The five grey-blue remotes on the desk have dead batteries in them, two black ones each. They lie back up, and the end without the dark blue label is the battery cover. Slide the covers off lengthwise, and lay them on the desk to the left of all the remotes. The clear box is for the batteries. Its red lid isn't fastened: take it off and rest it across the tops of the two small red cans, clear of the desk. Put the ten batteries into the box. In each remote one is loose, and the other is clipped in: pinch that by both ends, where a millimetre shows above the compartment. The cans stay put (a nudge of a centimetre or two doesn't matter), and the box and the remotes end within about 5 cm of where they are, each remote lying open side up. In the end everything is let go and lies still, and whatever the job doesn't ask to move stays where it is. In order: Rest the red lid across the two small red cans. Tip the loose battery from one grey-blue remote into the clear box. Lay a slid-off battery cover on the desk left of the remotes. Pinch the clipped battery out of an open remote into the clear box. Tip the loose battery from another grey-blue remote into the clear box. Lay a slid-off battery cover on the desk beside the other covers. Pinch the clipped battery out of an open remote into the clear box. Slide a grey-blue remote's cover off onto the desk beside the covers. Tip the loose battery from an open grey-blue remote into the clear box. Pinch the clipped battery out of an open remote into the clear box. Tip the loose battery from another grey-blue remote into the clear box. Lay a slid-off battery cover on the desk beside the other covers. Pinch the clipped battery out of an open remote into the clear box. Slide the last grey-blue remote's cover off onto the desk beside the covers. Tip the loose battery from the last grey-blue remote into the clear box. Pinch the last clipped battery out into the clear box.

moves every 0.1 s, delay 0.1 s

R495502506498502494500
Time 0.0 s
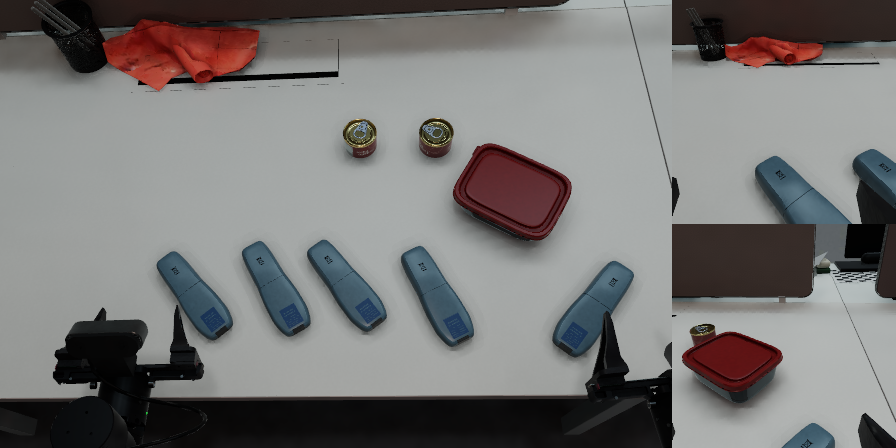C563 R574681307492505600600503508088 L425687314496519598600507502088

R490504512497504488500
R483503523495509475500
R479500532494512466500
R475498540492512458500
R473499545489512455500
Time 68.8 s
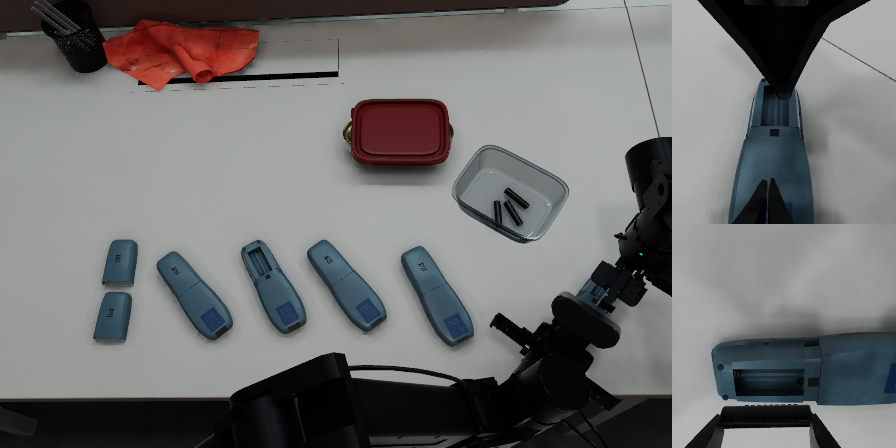C563 R578707327500600500434500425042 L565711313559541569575501434000

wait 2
R495497507 L493499502495499499514
R489493514500501500500 L485498505489498498506
R479490526499503500500 L469499511479497497506
R473488534499505500500 L457501514471496496500
R466491542499506500500 L447501515464492496511
R463494546498506500500 L441502516459490497508
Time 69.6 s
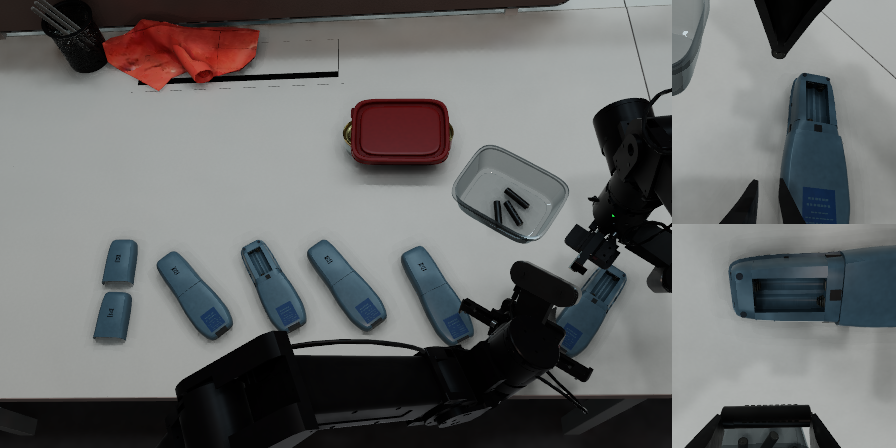C563 R567701343499600502432501426042 L550706320558557558579475444013

R465502543498506500500 L437505514457488499512
R468507539497506499500 L435508512456486501509
R480514526497505499500 L435510511456484504513
R489521512497504499500 L436508510457483505509
R497523504498503499500 L435509510459481508513
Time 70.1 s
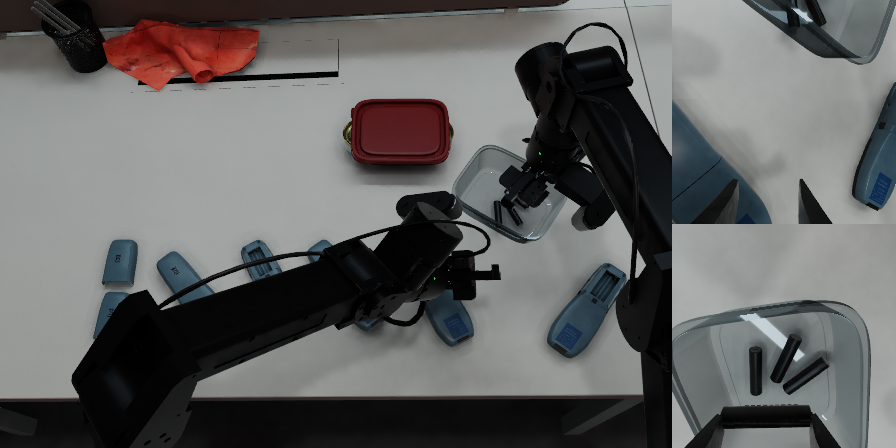C563 R552705360499600500429499430042 L521704331548584526587452492032

R500525503 L435510508459480510509
R501521503 L435514507460479513513
R501515503 L433516505460478515509
R502508502 L440513503465480516511
R502505501 L448511500469483515507
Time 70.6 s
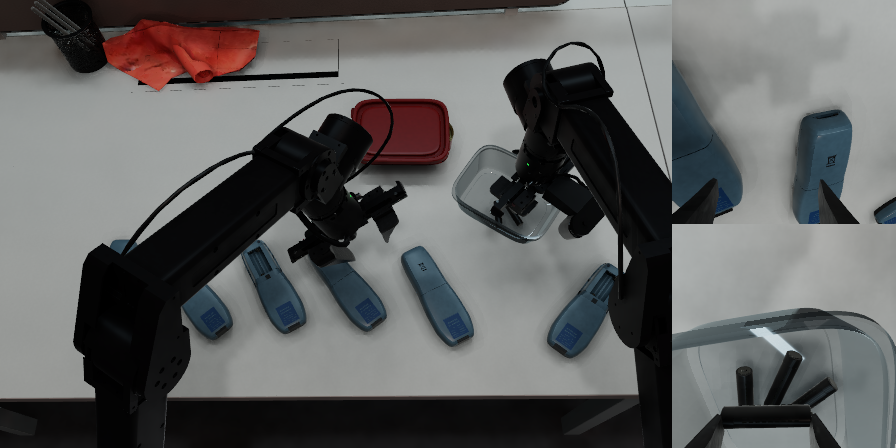C563 R552712360499600499428499431042 L491706341529595491587478544052

R502503501 L463508495476488512506
R502503501 L474506492482491509500
R502502501 L487503491489495505500
R502502501 L493503491493498503500
R502502500 L496503492495499502500
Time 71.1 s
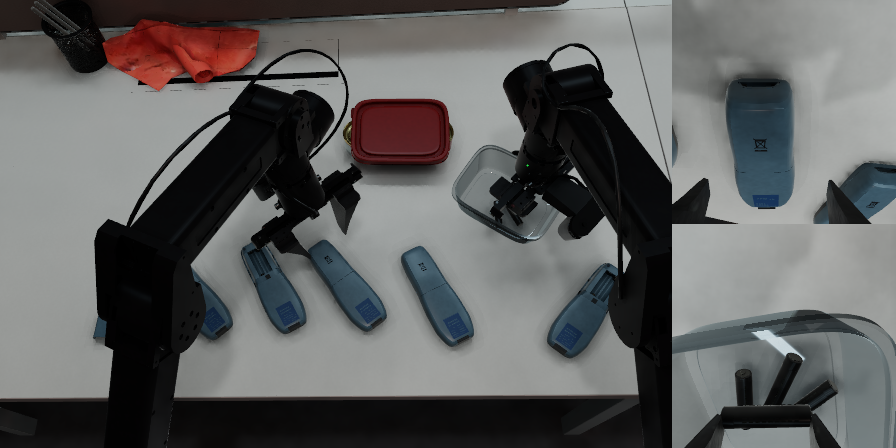C563 R552712360499600499428499431042 L481707342522595476582496557057

R502502501 L497504493495500502500
L497504493495500501500
L497504492495500501500
L498502494496500501500
L499501496
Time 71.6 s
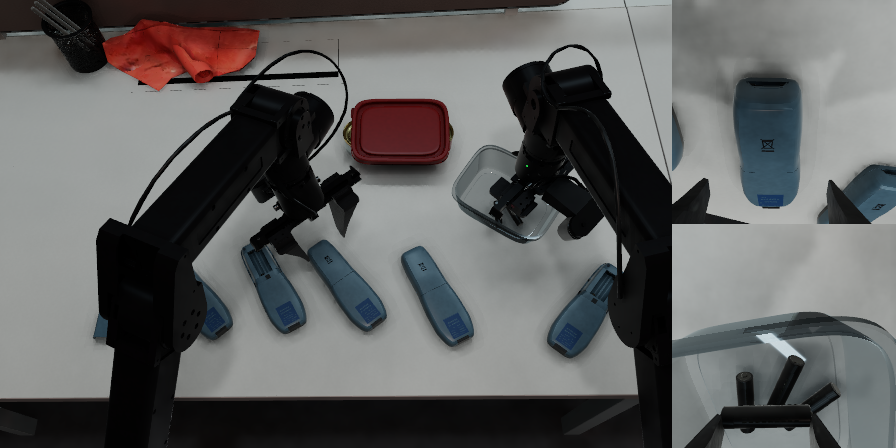C563 R552713360500600500428500431042 L481708341520594473582499558057

L500501498
hold
R500500500500500500514
R500500500500500500510
R500500500500500500505
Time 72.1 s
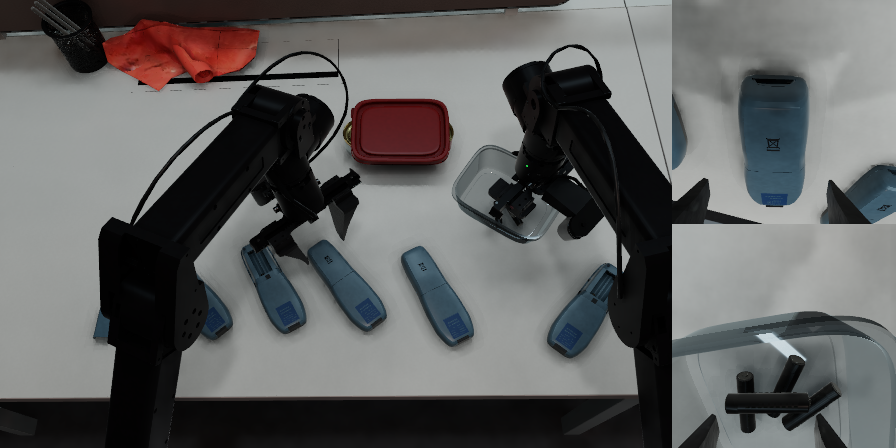C563 R552713360500600500428500431052 L481708340520594472582500558057

hold
hold
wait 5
R500491500 L501508500
R500482499 L501517500
R497474496500494501500 L502521500
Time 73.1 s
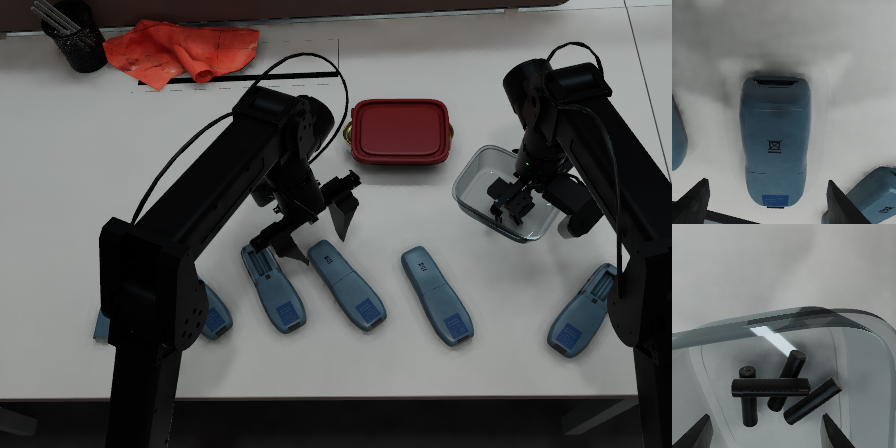C563 R552710361500600501428500431052 L481711340520594471582501558057

R495470494500488502500 L502520501
R486478490502470506500 L502514502
R478488487504454510500 L501509502
R472493488508445512500 L501505501
R470492491512442512500 L501502500
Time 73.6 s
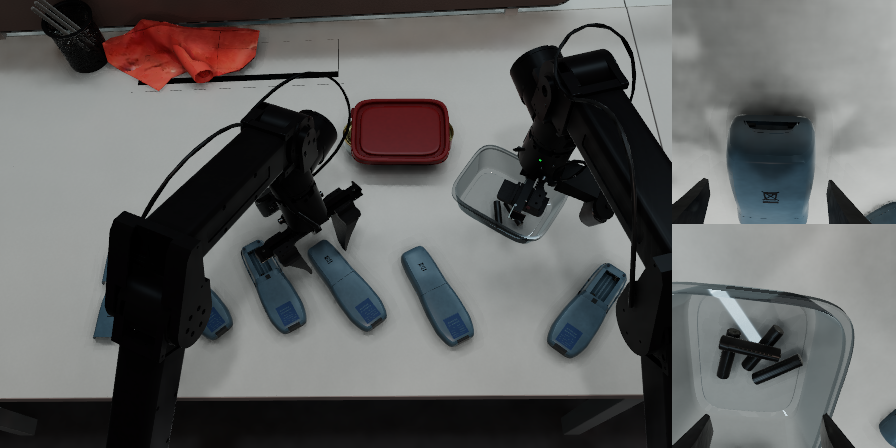C563 R547703356490599501467497406052 L481717340520594471582500558057

R470490491515442512504 L501501500501500500460
R470491491518442511500 L500501500501500500460
R470491491520443511500 L500500500501500500460
R470491492522443510500 L500500500501500500460
R470490491525444510500 L500492500501500500460
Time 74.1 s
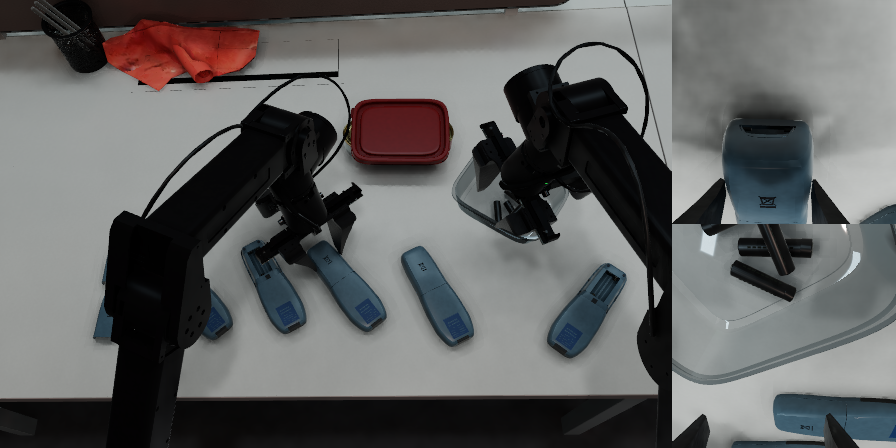C563 R535701351469595506551522416055 L481717340520594471582500558041

R470490490527445510500 L500485500501500500460
R469489491530447509505 L501476501501494500490
R469489492532448509505 L502470501501488501490
R469489492535449509505 L506471501500473500490
R469488491537450509500 L509474501500460500490
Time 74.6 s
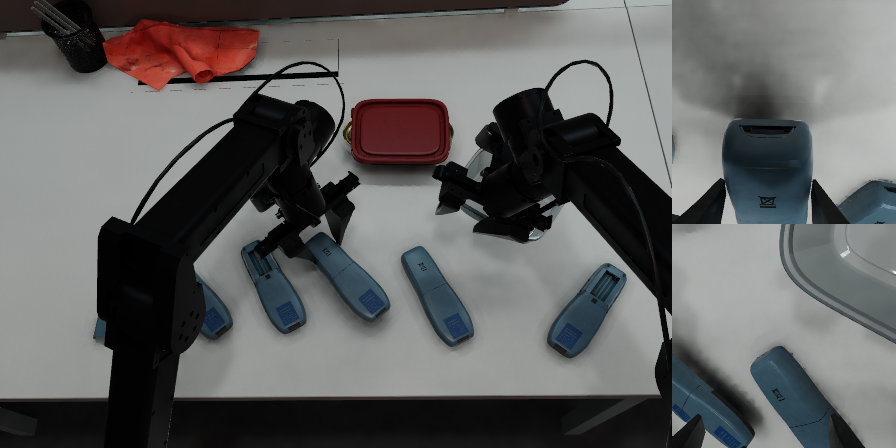C563 R523699345450586511586551493061 L482709341522595476572500569041

R469487491539451508500 L510477502500457498490
R469487491541453507500 L511480504500460497490
R469487491543455507500 L509485504499470497490
R469486491544456507500 L507488504499479497490
R471486492542461507500 L504493502500489497490
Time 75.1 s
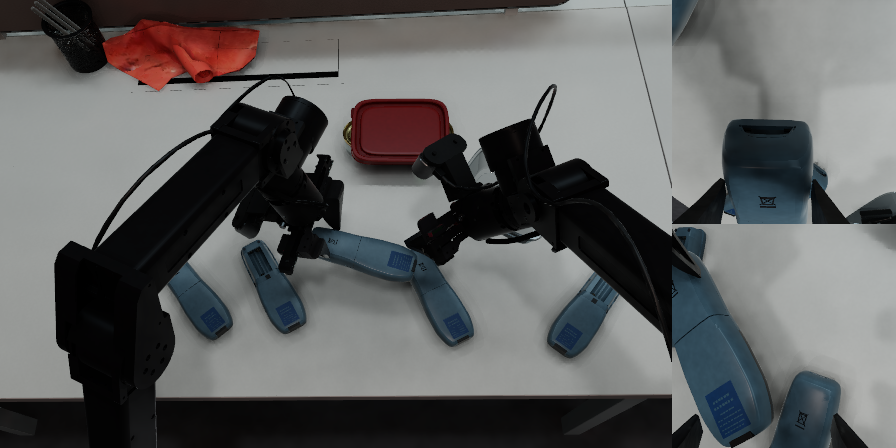C563 R512698340433572517556535575062 L485702341532594490527501596041

R474487492539466506500 L503495501500495498490
R480488494530476505500 L503495501
R485488496522483505500 L503496501
R491489498512490504500 L502496501
R494491498506494503500 L502496501
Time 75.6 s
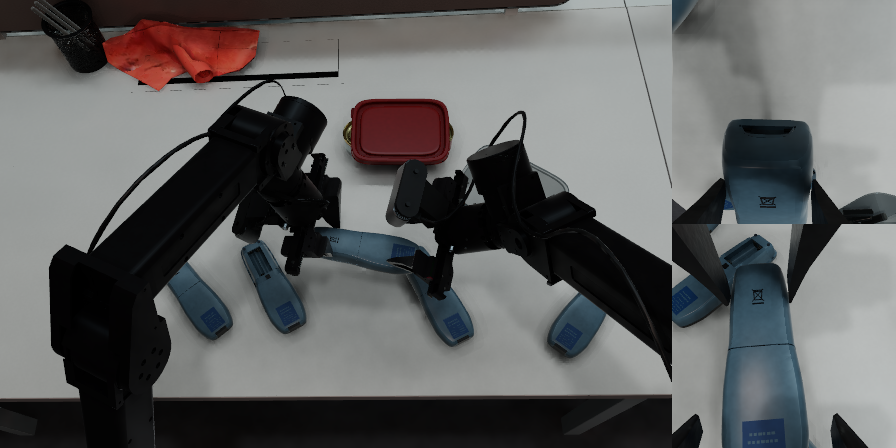C563 R505696338425563519526502596062 L485701341532594491523501597041

R495492498503496503500 L502497501
R495493497502497503500 L501498500
R495492498502497503500
R495492498501497503500
R496494499501498503500
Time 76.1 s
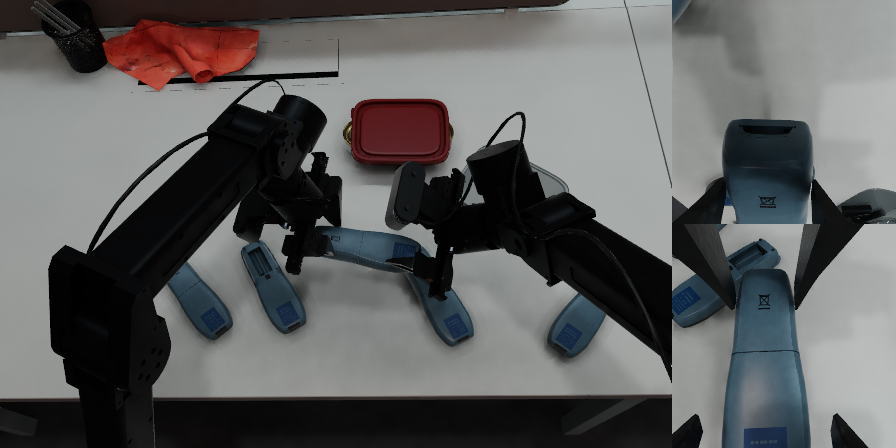C563 R504695338423562518524501597062 L485700341533594492522501597041

R498496499
R499498499
hold
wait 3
R499507500
R498513501500499501500
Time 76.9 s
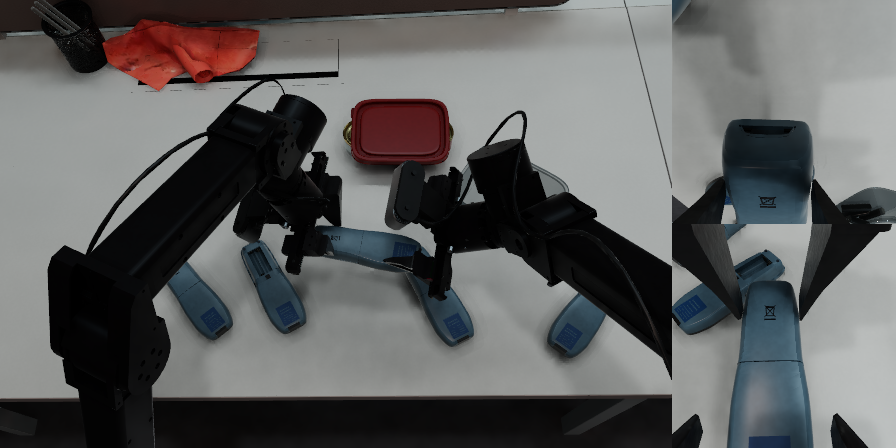C563 R504694337422560518523500597062 L485700341534594492522501597041

R498518502
R499521501
R500518502
R500514502
R500510502
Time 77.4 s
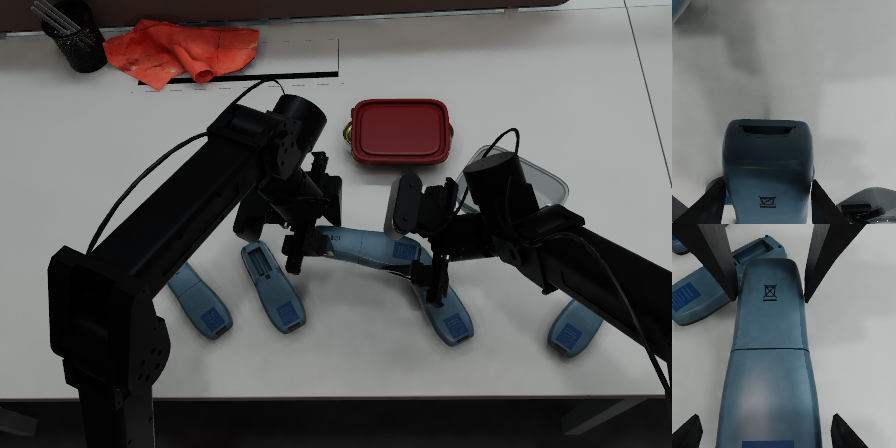C563 R503702338421559518522500598062 L485700341534594492522501597041

R501508501
R501505501
R501504501
R501504501500499500460
R501504501500499500460
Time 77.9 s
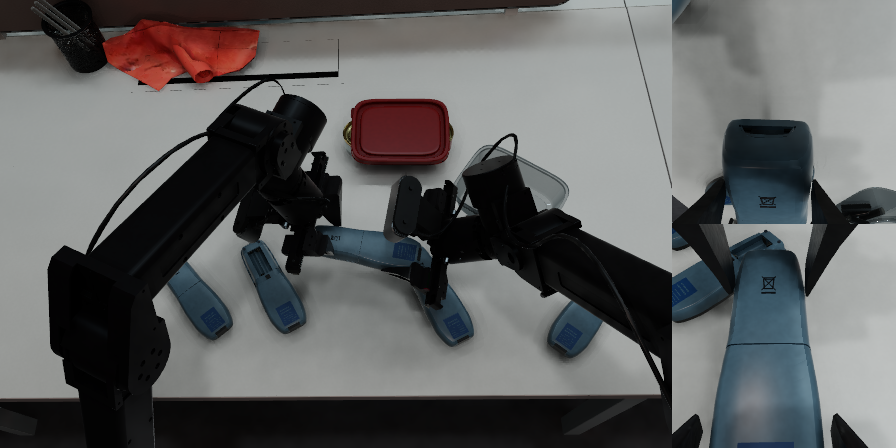C563 R503703338421559517522500598051 L485700341534594492522501597041

R501503500499500500460
R501503500499500499460
R501503501499500499460
R501503500
R501502500
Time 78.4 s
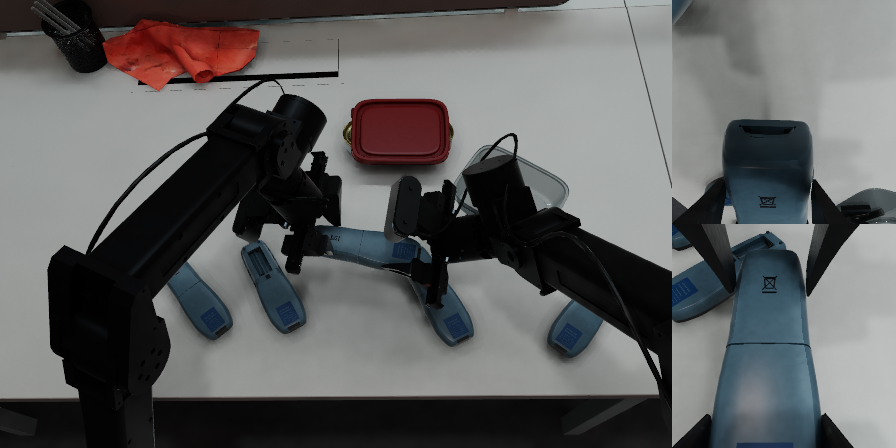C563 R503703338421558517521500598051 L485700341533594492522501598041

R501502500 L497500501
R501502500 L493499502
R501502500 L489499502
R501502500 L487499502
R501502499 L485500504
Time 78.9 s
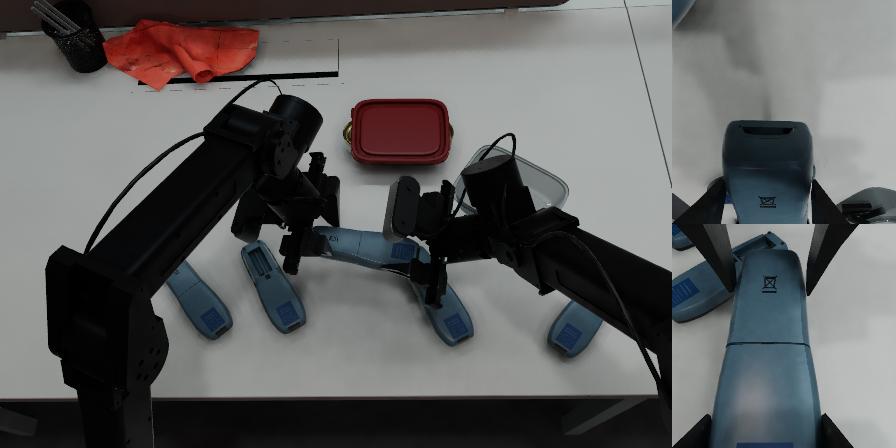C563 R502703337421559516520500598051 L484700341535593490523501597041

R502502499 L483500505
R502502499 L485500505
R502502500 L486501505502499504490
R503502500 L488501505502499504490
R497494502502499502490 L494502502
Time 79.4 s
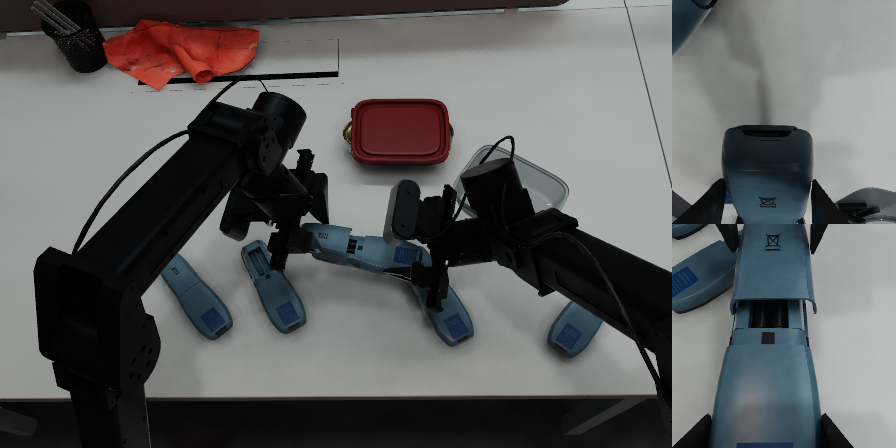C563 R504706337423562516522503597051 L480699343536593492522500598041

R495491503503499503490 L496502500
R495492502503499503490 L496502500
R496493500502499502490 L497502500
R497494500 L498502500
R498496499 L498501500
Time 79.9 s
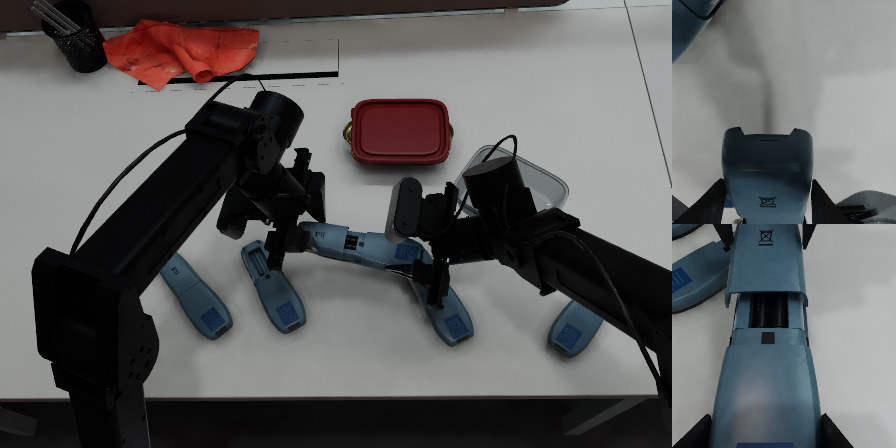C563 R504704338422560517522501598051 L480700343534594492522500597041

R499498499
hold
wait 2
L498495500
L495490501
L487482502
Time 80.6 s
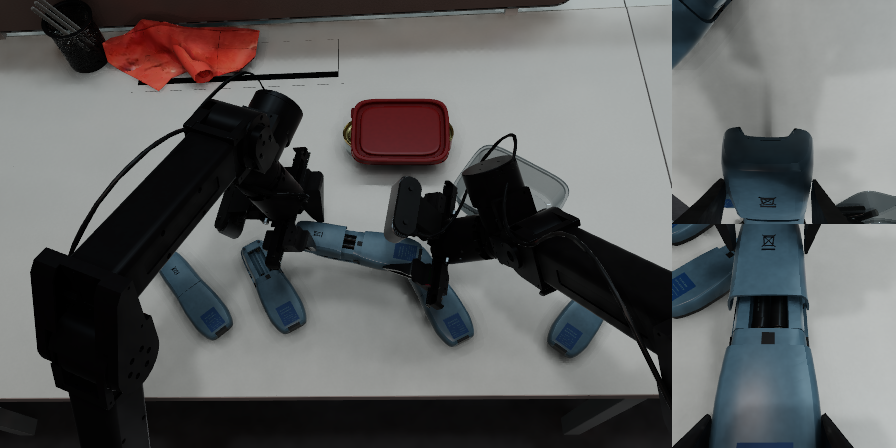C563 R503704338422560517521500598051 L479698343534594492523500597041

L481477503
L462489508500498500490
L448504511500497500490
L438514514500496500490
L438516515500497500490
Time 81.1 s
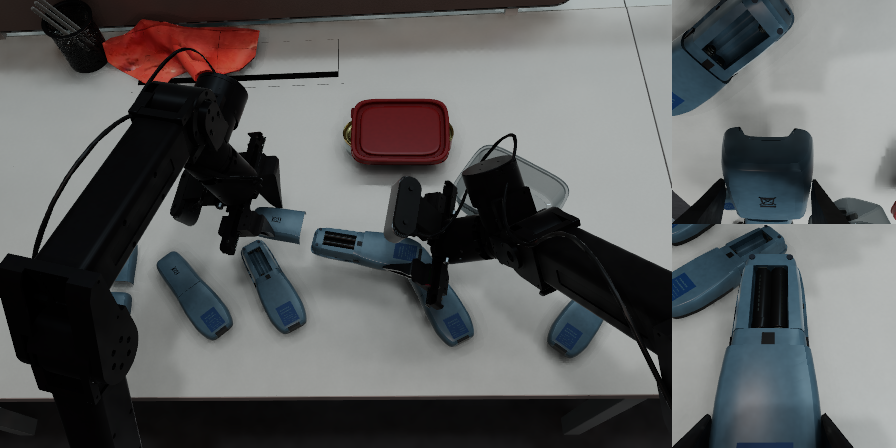C563 R503704338422560517521500598051 L459696348533594493517501598041

R508497502501503496490 L440516516501498499490
R516494503502506492490 L440518515500498499490
R533488508505512483490 L440516515501498499490
R545486510506516477490 L440516515500498499490
R555484512507519471490 L440516515500498499490
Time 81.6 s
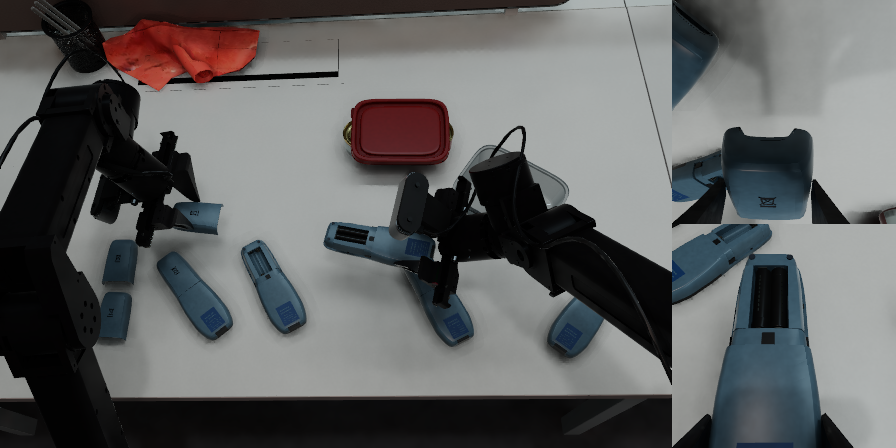C563 R511698338434570527531492595051 L428704356534594496511500599041

R560483514508522468490 L440516514500497499490
R562487513508523466490 L443515512
R562489512508523466490 L447514512500498499490
R561493512508522467490 L465516507
R559494511509522468490 L480517503
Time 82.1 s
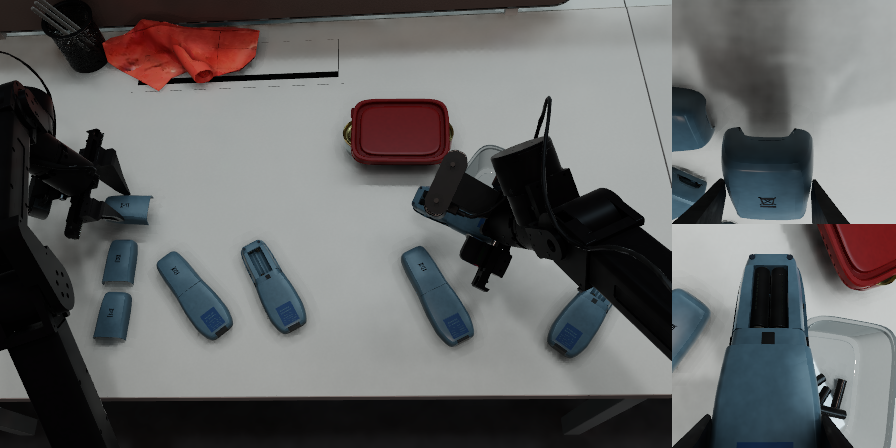C563 R538691344486585551548461579051 L400713363534594499505499600041

R553497512510518469490 L493515501
R547499512510513470490 L500513501
R532507510510501469490 L501510501
R520511508509491468490 L501509502
R509511509509484466490 L501505501
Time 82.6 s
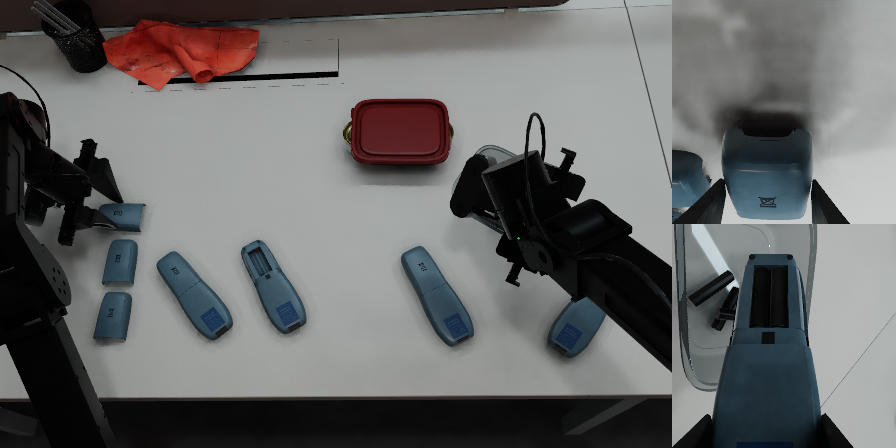C563 R554694347525574562529433568051 L399718363534594498506500600041

R506508510509482465490 L502502500
R506502510511480466490 L501502500500499499515
R507497509512479467490 L501502500500499500515
R506490509515478467490 L500501500500499500513
R504485509517478468490
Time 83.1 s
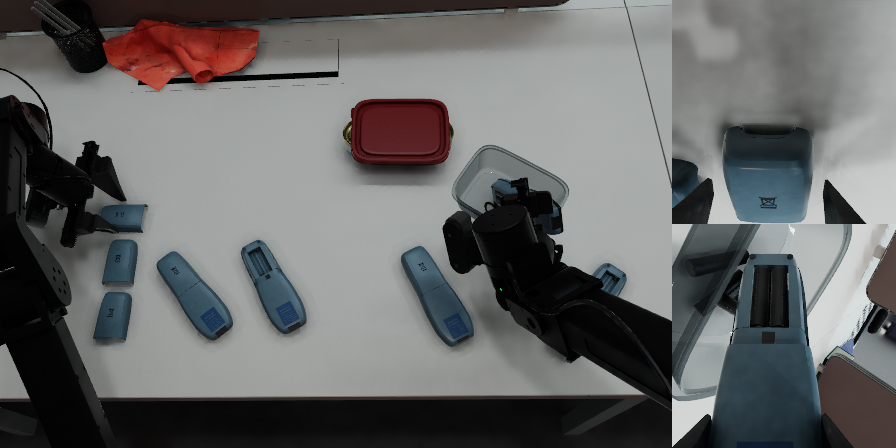C563 R554699349527550582469424557051 L399719363535594498506500600055

R503485507517480469490
R501486506516482470490
R501490504513488476490
R502491503510493482490
R503493502506498490490
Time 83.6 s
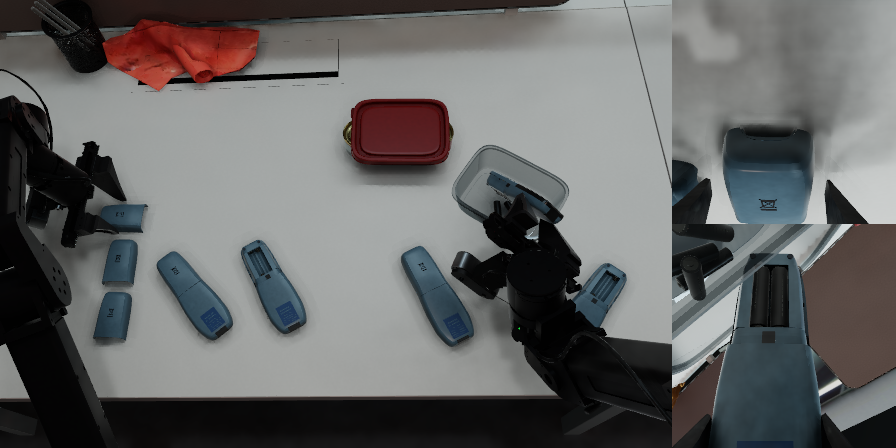C563 R552695350513524596427436525051 L399719363535594498505500600055

R504496501503501496490
R506498501502503498490
R506500500501504499490
R506500500501504499490
R507501500501504499490
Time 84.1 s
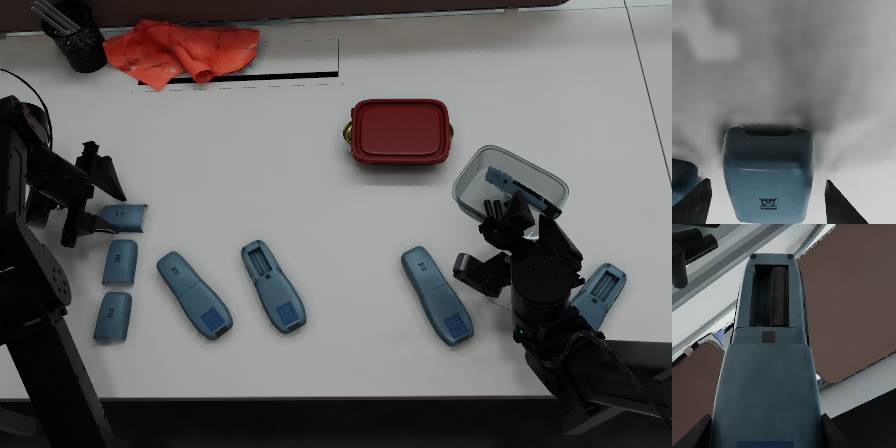C563 R552694351513522597426437524051 L399719363535594498505500600055

R506500500501503499490
R503499500
hold
hold
hold
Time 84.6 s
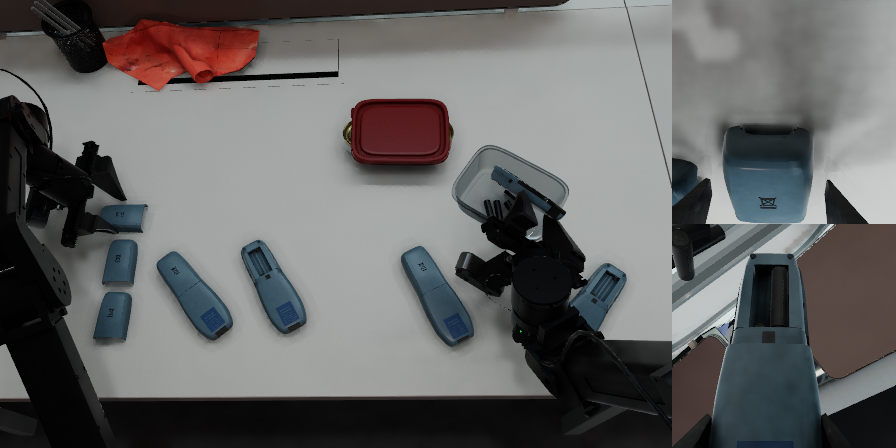C563 R553694350516521597426438525051 L399719363535594498505500600055

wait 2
R500500500498503505490
R501500500495505510490
R502501499491512520490
R502503497488517528490
R503506495485523533490
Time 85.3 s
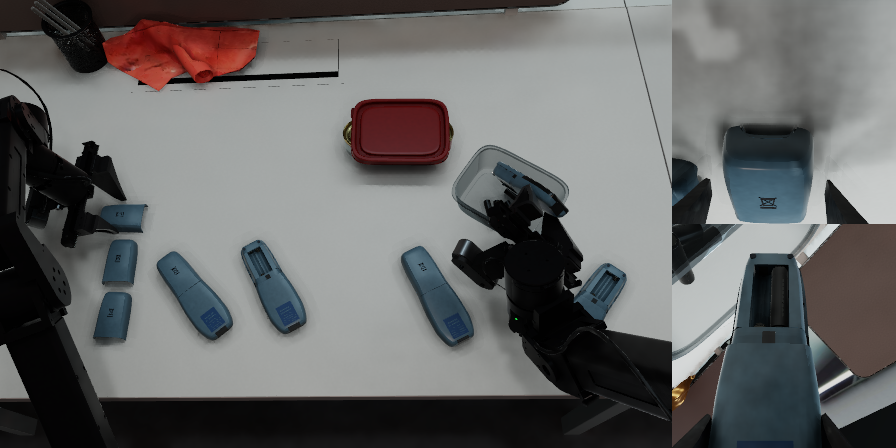C563 R554693352522533592445426540051 L399719363535594498505500600055

R504508493484528536490
R505505490485532538490
R505502488486533538490
R505496486486532539490
R503491485487531541490
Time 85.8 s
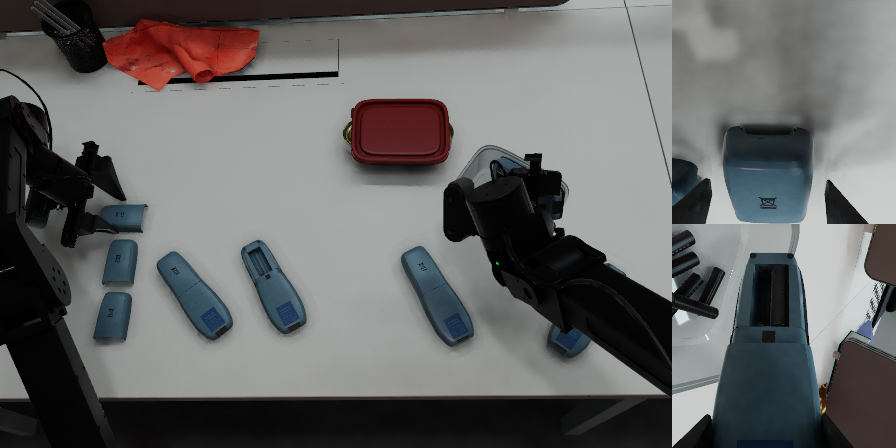C563 R553691350530566569516425564051 L399719363535594498505500600055

R490490483492521533490
R475494480497510525490
R455508476501503525490
R444518476504502528490
R438525476503501530490
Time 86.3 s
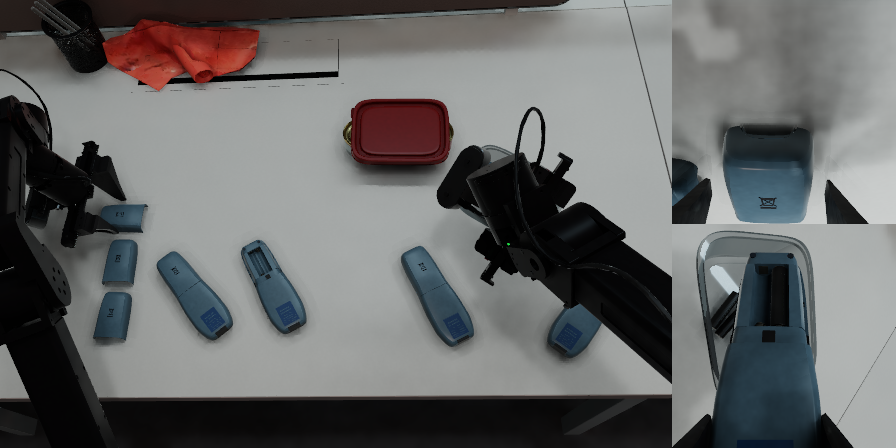C563 R541692342509577563559445559051 L399719363535594498505500600055

R438523478504501532490
R438520480503502533490
R437519480502502533490
R436520480500501532490
R437522479498500532490
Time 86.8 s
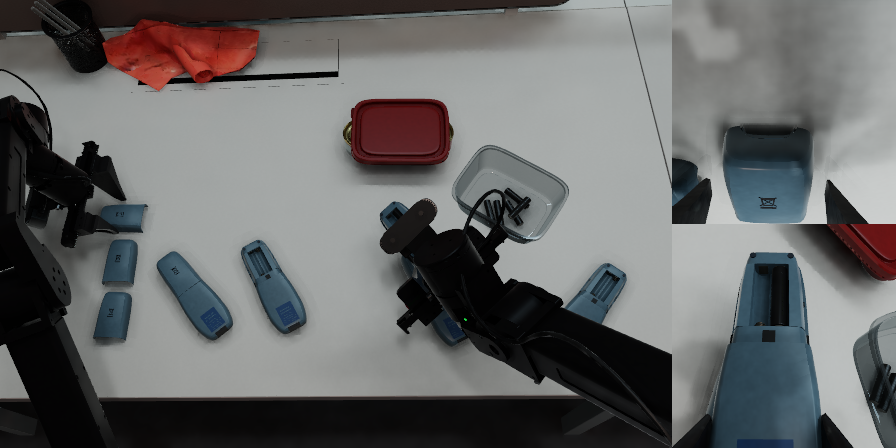C563 R512704332474571566578476557051 L399719363535594498505500600055

R444519482497500529490
R450516484497499526490
R467515490498500518490 L500490500
R481517494499500511490 L500481500
R492515498499500505490 L513477499502510502500
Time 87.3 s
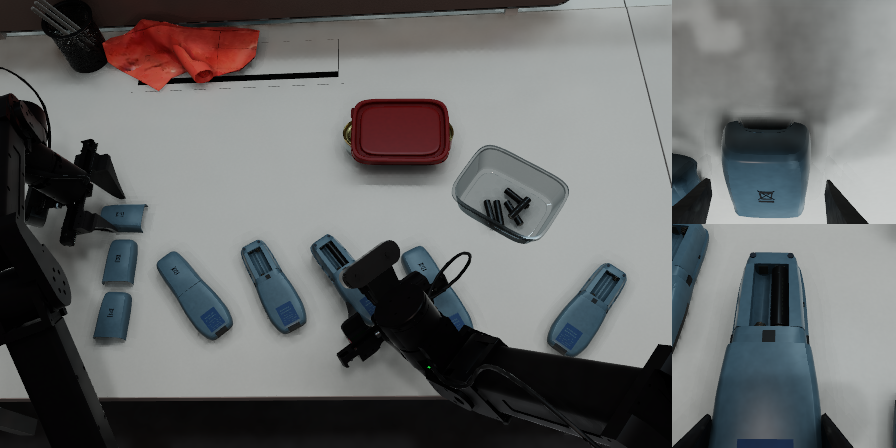C563 R493715325453561564582503558051 L399716364535594499505499600055

R496512499 L526479497504519503500
R497508498 L549488496508536505500
R498507498 L565497496511549507500
R498504498 L570502497513556507500
R498501498 L568501498513557507500
